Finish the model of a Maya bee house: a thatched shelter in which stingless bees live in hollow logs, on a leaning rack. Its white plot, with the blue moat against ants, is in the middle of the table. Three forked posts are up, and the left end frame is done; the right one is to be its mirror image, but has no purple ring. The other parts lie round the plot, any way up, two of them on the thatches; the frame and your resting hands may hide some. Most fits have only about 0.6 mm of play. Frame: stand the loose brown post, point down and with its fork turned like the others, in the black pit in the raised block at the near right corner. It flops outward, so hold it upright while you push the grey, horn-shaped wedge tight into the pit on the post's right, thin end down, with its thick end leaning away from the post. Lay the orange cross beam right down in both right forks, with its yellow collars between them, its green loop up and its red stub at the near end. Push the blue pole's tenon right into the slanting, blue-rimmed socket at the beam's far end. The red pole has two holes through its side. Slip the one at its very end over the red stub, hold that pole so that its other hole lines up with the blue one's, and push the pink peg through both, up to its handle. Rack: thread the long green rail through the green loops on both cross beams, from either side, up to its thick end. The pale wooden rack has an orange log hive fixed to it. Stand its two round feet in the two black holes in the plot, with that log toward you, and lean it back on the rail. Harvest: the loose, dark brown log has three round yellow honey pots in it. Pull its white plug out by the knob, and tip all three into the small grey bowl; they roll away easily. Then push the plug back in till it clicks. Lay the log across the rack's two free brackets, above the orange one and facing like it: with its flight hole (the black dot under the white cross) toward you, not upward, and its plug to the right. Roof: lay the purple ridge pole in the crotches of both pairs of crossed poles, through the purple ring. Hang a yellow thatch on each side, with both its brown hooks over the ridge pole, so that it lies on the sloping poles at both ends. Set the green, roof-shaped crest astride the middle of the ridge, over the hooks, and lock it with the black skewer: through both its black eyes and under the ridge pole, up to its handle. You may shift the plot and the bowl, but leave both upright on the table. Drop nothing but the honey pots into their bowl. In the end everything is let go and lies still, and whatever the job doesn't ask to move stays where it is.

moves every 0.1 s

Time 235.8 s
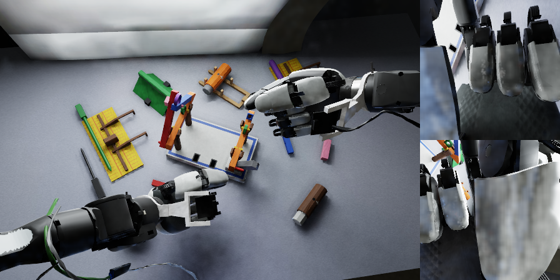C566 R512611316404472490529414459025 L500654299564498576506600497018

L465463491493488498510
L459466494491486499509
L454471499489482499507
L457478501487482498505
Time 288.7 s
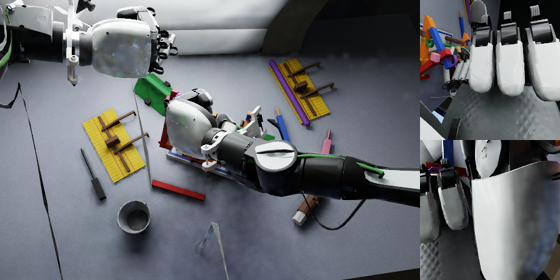C566 R496650331519584552594500466017 L465622359513583554598499479091

hold
R498493496
R496485492
R496481491
R496482491
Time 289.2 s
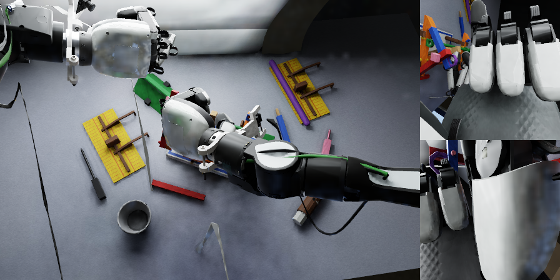C566 R495645328519584552594500466018 L465622359513583554598499479091

R504483499497503503500
R511484505496505504500
R518480516497508505500
R523477523498510505500
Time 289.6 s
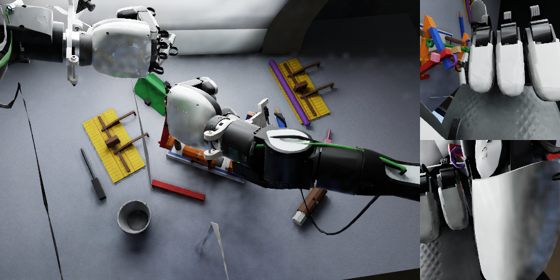C566 R498639330517587546592503460018 L465622359513583554598499479091

R520480521499509504500
R520479522501508503500
R519477523502508502500
R518477522502508502500
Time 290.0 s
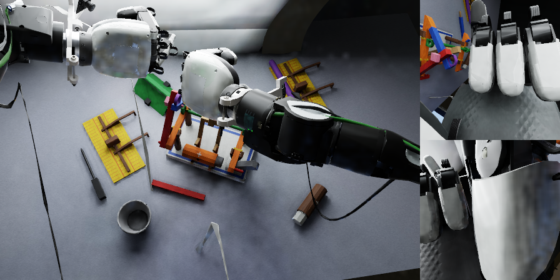C566 R505631338519587545587506451018 L465622359513583554598499479091

R520475523503508503500 L505496494501497499460
R521475523504508504500 L510492489503495498460
R521477522504507504500 L511490486503495498464
R522478522504508505500 L511492480502494498480
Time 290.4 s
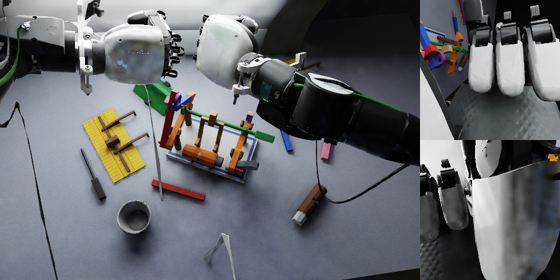C566 R512623347519586547581513443018 L470620355511581557599497484051

R524477522505509506500 L513494475503494499492
R523479520505507505500 L512497474502495499500
R523487516504506505500 L514498472501496499500
R523493512503506506500 L516499470501497499500
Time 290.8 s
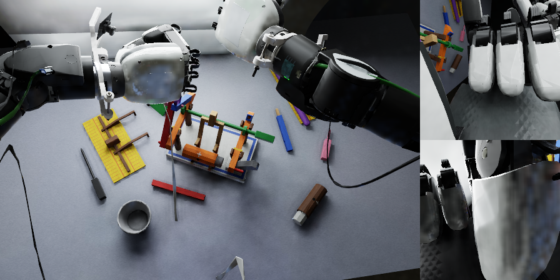C566 R519616354516585550574523437018 L477618346509579560599496490047

R524495511503505504500 L517499468
R517497507502503502500 L511500479500499499500
R509500503 L511501479
R503501501 L512502476
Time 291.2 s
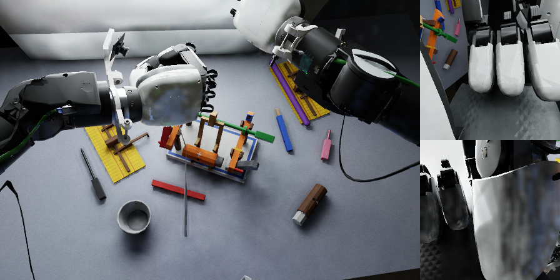C566 R525614356515584551571527435018 L482618337509579561600495492047

L518503468
L513502478
L513503478500501501500
L513503476500501501500
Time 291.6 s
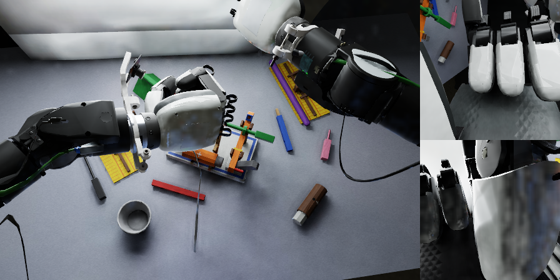C566 R525614356515584551571527435018 L489618327510579561599495491047

L517504469
L513503477
L513503478499503500500
L514503476499502500500
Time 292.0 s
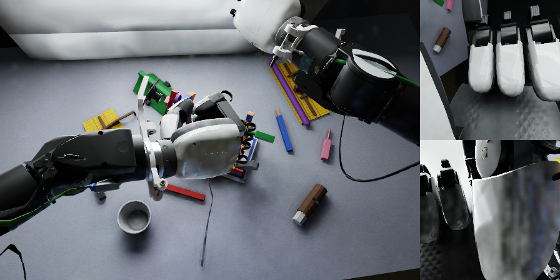C566 R525614356515584551571527435018 L495619317512579560599495487047

L518504469499503500500
L514503477499503500500
L514503478498504501500
L516504476499504501500
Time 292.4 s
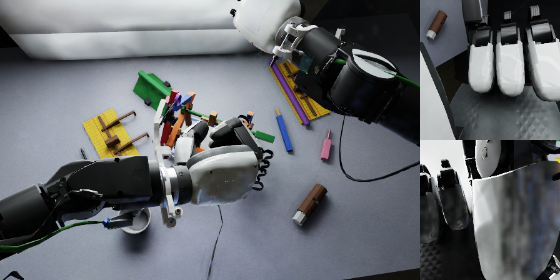C566 R525614356515584551571527435018 L501621308514580558599495483047

L521503470500506500500
L517504476498505500500
L518505478497506501500
L520506477498507501500
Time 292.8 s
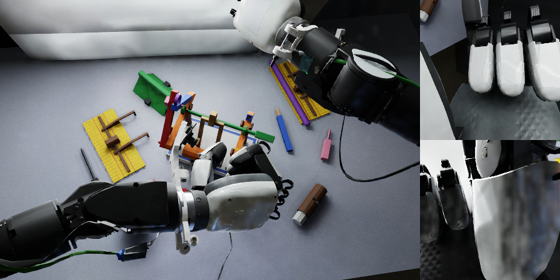C566 R525614356515584551571527435018 L508622299517582554597495476047

L525506472499509501500
L530512474496511502500
L532517481495513503500
L529517487496512503500
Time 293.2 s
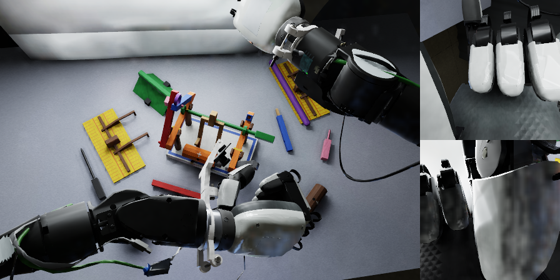C566 R525614356515584551571527435018 L519627290523585547593496463047

L528521495495510504500
L528525501494510506500
L529527505494510506500
L528528508494509507500
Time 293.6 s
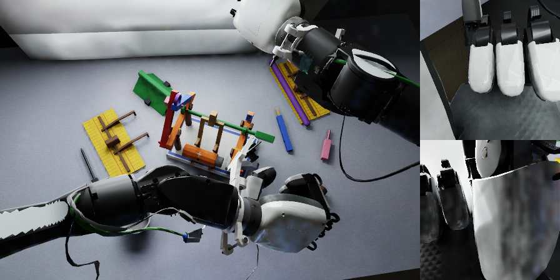C566 R525614356515584551571527435018 L528636292521591537588499453047

L526530509493508507500
L526529511493508507500
L518520506495505505500
L518520505495505505500
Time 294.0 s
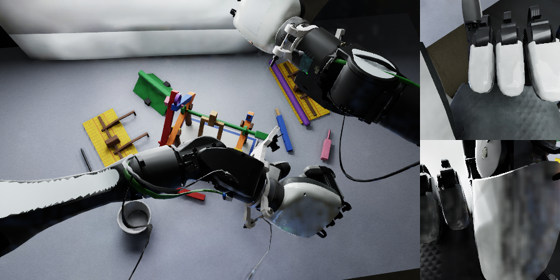C566 R525614356515584551571527435018 L536645296516595528584502446047

L520526505492506507500
L524531510491505508500
L517520505495504505500
L518520500493504505500
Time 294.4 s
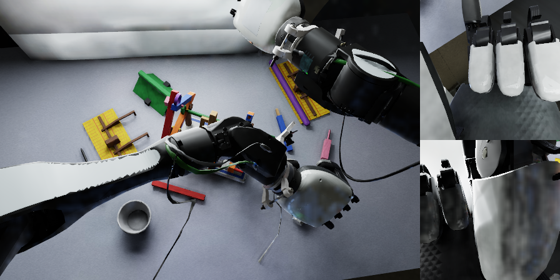C566 R525614356515584551571527435018 L542654299509598518581503441047

L520525498490505506500
L522527501490504506500
L516517498494503504500
L513514494495503502500
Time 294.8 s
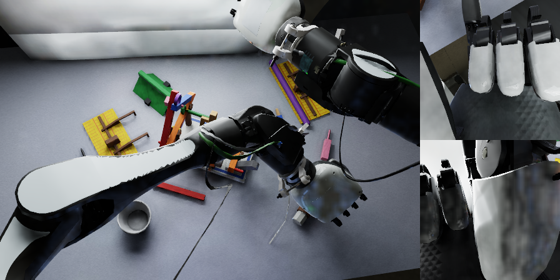C566 R525614356515584551571527435018 L548662300503600507578502438047

L511515494494503502500
L509516497495502503500
L509513497496502502500
L508509496497502501500
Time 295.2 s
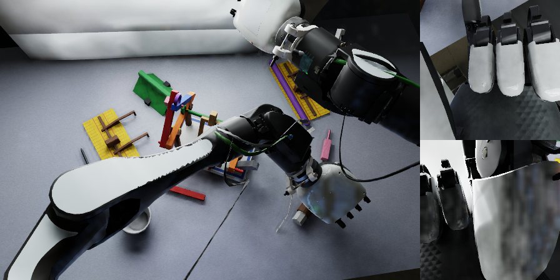C566 R525614356515584551571527435018 L551667299501600501577500436047

L505508497
L502508498
L500509499
L500509499
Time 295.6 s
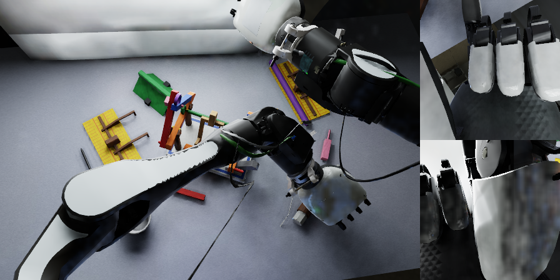C566 R525614356515584551571527435018 L552670299500600501576500435047

L500509499
L501505499
L500503499
hold
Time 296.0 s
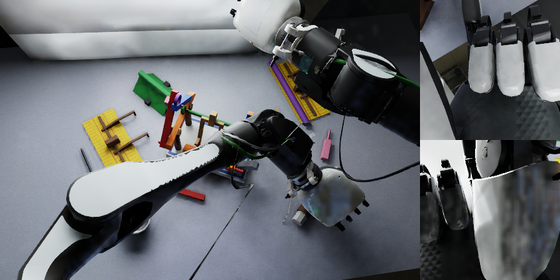C566 R525614356515584551571527435018 L552672299500600501576500435047

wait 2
L500507499499500500500
L500513499
L500518499
L501518499499501500500
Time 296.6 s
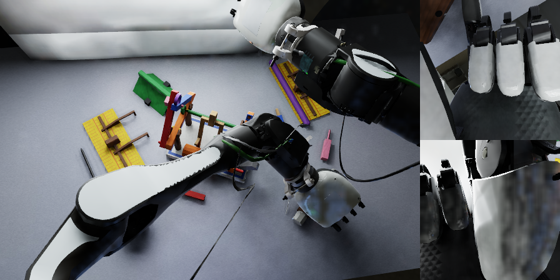C566 R525614356515584551571527435018 L552676299501600500576500435047

L501512499
L501506499
L501502499500500500460
L501501498500500500460
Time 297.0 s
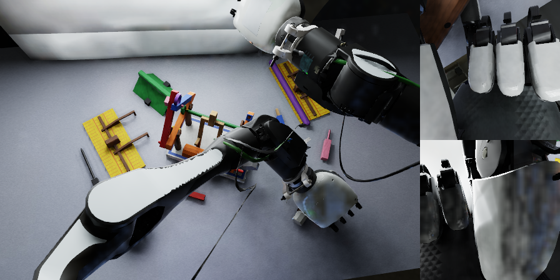C566 R525614356515584551571527435018 L552678299501600499576499435030

L501501498500500500469
L500501499500500501478
L500501499500500501478
L500500500500500500478
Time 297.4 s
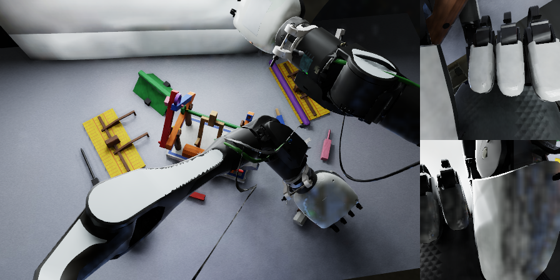C566 R525614356515584551571527435018 L552679299500600499576499435026

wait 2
L500496501
L500491504
L500483503
L500477503
L500482503
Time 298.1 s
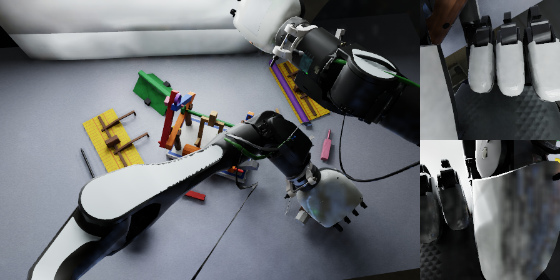C566 R525614356515584551571527435018 L552673299500600499575499434026

L499492503
L499499502
L499500501
hold
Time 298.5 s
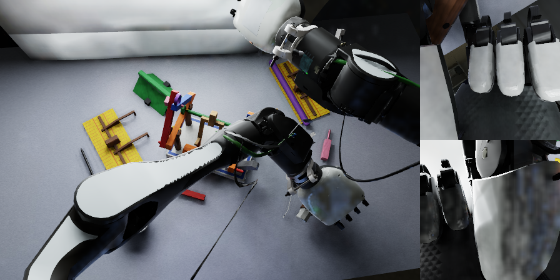C566 R525614356515584551571527435018 L552672299500600499575499434026

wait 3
L504495497505506497490
L509491494509512493490
L510489491511514492490
L509487491511514492490
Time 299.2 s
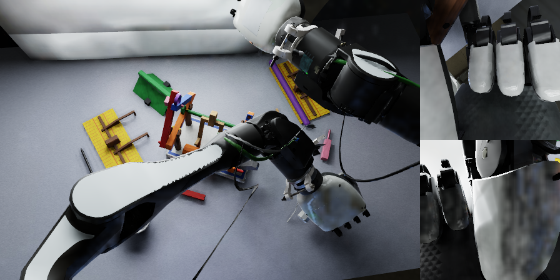C566 R525614356515584551571527435018 L555670297510599511565502424026

L506486494512514493490
L503487496513513493490
L500488499513513493490
L497489500513513494490
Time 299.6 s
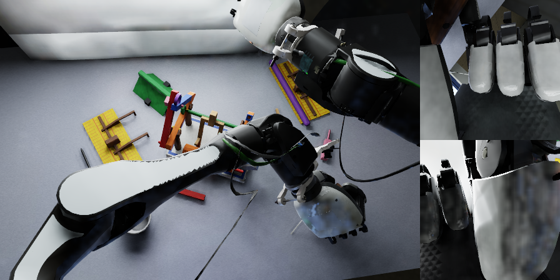C566 R525614356515584551571527435018 L557665296523594526550511414026

L494490503514512494490
L492490504515511494490
L489491505516511495490
L488491507516511495490
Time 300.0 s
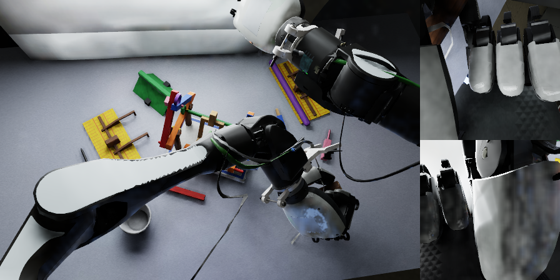C566 R525614356515584551571527435018 L554661296536585539536526411026

L486490508516510495490
L485491508516510495490
L484491507516511496490
L484492507516511496490
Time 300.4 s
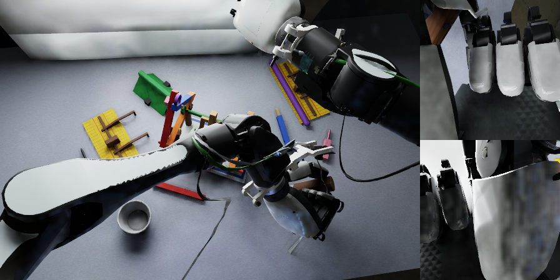C566 R525614356515584551571527435018 L549658298549572550524544413026

L485491505516512496490
L485492503515512496490
L486491500514512496490
L486491499514512497490
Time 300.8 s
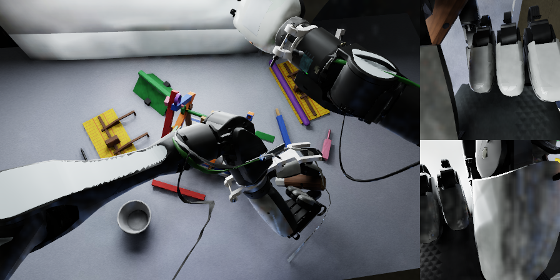C566 R525614356515584551571527435018 L544655298562558553512560421026

L486491497514514497490
L487491495513515497490
L488492493512514497490
L488492492512514497490
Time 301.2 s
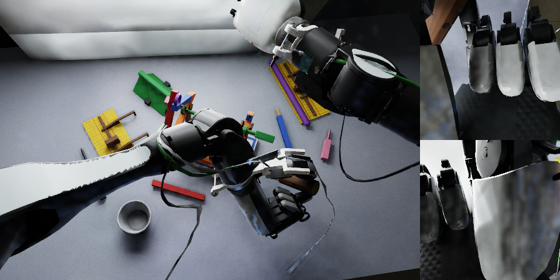C566 R525614356515584551571527435018 L540651295575545548500573432026

L488491491512515496490
L489491490512516496490
R495501491495503504519 L488492490511516497490
R490502482490506509519 L488492489511516498490
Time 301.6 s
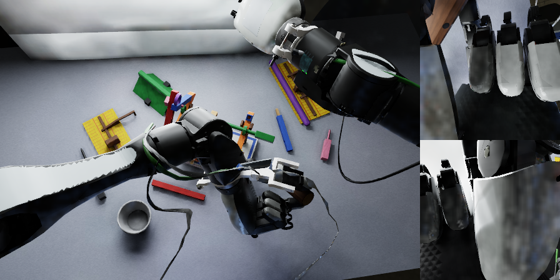C566 R525616355514588546568526431025 L536648291587534535490584446026

R489504478487508511514 L488491489510516498490
R488503478487507510509 L488491488510516497490
R491505479486508510507 L487491488510516497490
R493506480486508510505 L486491488510516498490
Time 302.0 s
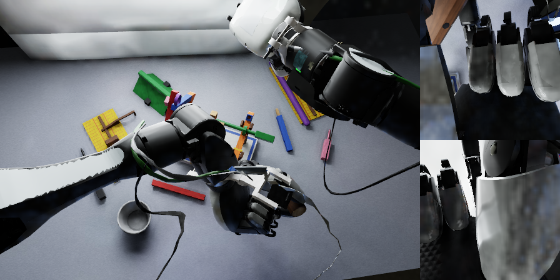C566 R521619346504596526556520419032 L531645285595526518482591462026

R494506480487508510505 L485491489510516498490
R494506479487508510500 L485491490510517498490
R496506479486509510500 L484492490510517498490
R497506479486509510500 L483492491510516499490
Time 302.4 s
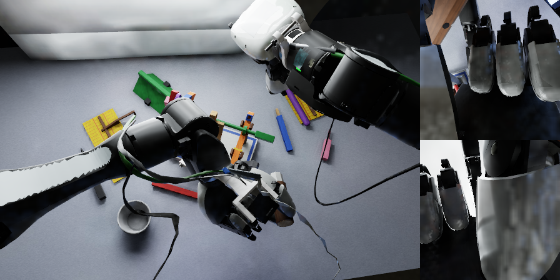C566 R518622337492599506543509410033 L525642280597523497477595480026

R497507480486509510500 L482492492509516499490
R496507479486508510500 L482491492509517499490
R496508478486508510500 L481492494510516499490
R496509478486508510500 L480493494510516500490
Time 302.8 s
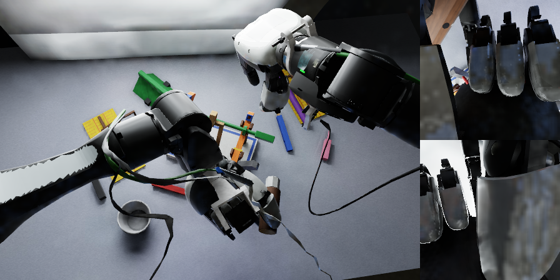C566 R516625328476596488532496405033 L518639276594523476476597499026

R496510477485508509500 L479494496510516500490
R497511477485509509500 L479494497511517500490
R496510478486509509500 L478495499511516501490
R497510478486508509500 L478496500511515502490
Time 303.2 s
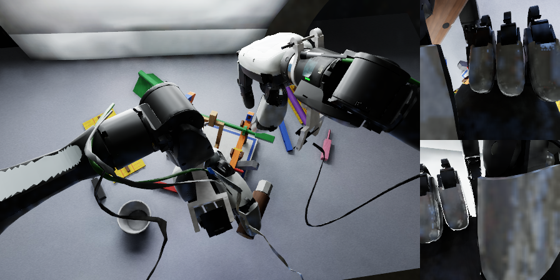C566 R513628319461588472522479405033 L509637275586529458477596519026

R497509478486508510500 L478499501511515502490
R497509479485509510500 L478500503512516502490
R497509479486509509500 L478502505512515503490
R496508480486508510500 L478502507513515503490
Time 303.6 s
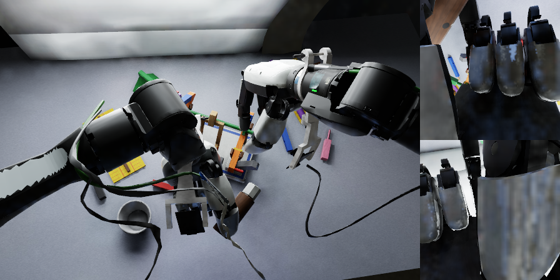C566 R511631311445574461515462409033 L501637276574539445481590539026

R496508479486508510500 L479505508513515503490
R497508480486509510500 L480506509513514504490
R498509479486509509500 L481509510513514504490
R498509481487508508500 L483509510511513504490
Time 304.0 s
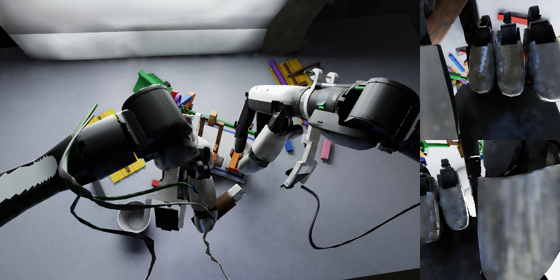C566 R508634303430556455510446416033 L492640279558553439486581557026

R500507487491505505500 L489507507508508503490
R500505489493504505500 L492506506507506503490
R499504490493504505500 L492506506506507503490
R499505489494504505500 L493506506506507503490
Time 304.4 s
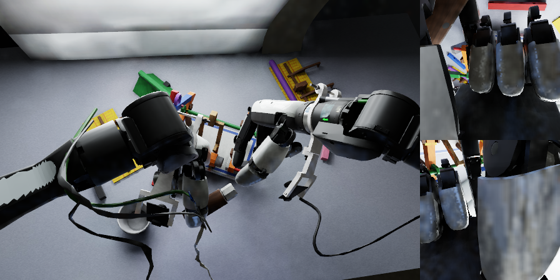C566 R507636298424546454510438422033 L489642281550561439488575565026

R500504491495504504500 L494505505505506502490
R501503494496502502500 L496503503503504501490
R500503495497502502500 L497503503503504501490
R499502494496502503500 L496504504504505502490
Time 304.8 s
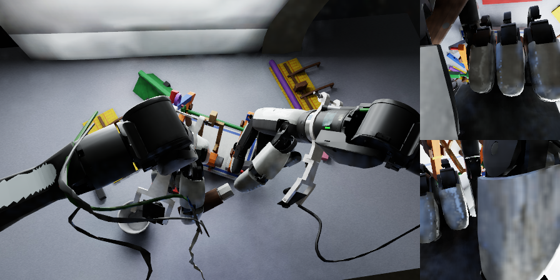C566 R507637296420540455510434425033 L487643283545565439491571570026

R499503492496502503500 L496504505505505502490
R500503493496502502500 L496504504504504501490
R500502496 L498502502502502500490
hold
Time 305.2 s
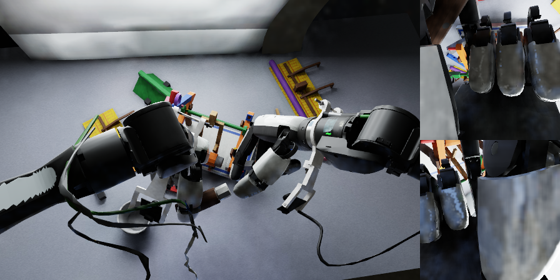C566 R507637294419536454510431428033 L486645284541568440493568573026

hold
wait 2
R495503497
R489505495500499500500
R487507492
